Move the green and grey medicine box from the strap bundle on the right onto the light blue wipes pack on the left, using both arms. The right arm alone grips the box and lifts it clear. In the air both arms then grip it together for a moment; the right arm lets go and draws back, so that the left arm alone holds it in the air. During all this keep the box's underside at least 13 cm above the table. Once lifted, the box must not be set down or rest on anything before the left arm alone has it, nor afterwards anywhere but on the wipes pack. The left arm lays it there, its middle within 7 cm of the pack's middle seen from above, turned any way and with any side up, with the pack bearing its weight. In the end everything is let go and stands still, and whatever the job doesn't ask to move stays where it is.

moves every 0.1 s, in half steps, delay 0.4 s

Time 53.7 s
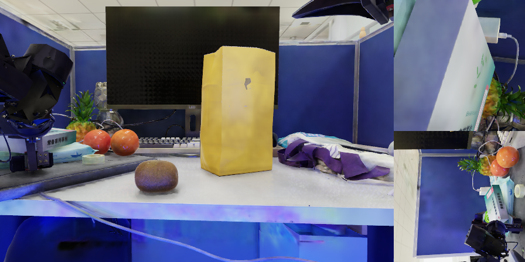C502 R526462312441507580504600495088 L412511363441532574481405526089

L534434445
L523434454
L516450463496496505500
L505480478493498505500
L498494490
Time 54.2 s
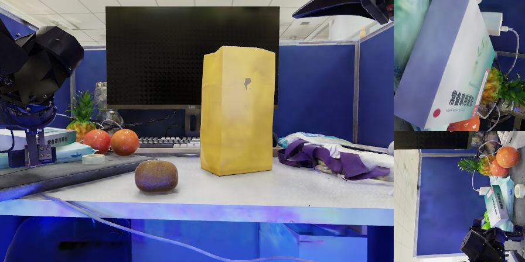C502 R526462312441507580504600495088 L421503353443533575479406526089

L495502496
hold
hold
hold
hold
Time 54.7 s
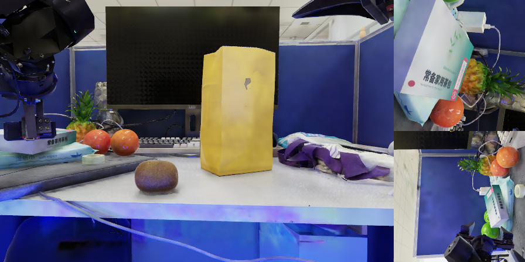C502 R526462312441507580504600495088 L424496348442534574480406527089

hold
hold
hold
hold
hold
hold
